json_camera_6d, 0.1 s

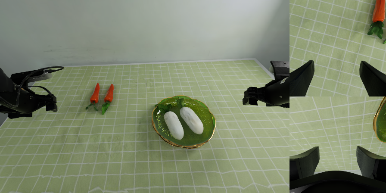R 369 16 482, 10 27 96, -99 -7 12, 63. L -349 47 503, -8 36 93, 96 -21 16, 73. Camera 535, -4 -70 -71
{"right": {"position": [0.369, 0.016, 0.482], "rotation": [-0.102, 0.959, -0.265, -0.990, -0.070, 0.124], "gripper": 0.063}, "left": {"position": [-0.349, 0.047, 0.503], "rotation": [-0.253, -0.910, 0.329, 0.964, -0.211, 0.160], "gripper": 0.073}}

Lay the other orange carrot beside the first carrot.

{"right": {"position": [0.369, 0.016, 0.482], "rotation": [-0.103, 0.959, -0.265, -0.990, -0.072, 0.125], "gripper": 0.064}, "left": {"position": [-0.357, 0.047, 0.495], "rotation": [-0.265, -0.921, 0.286, 0.960, -0.224, 0.169], "gripper": 0.073}}
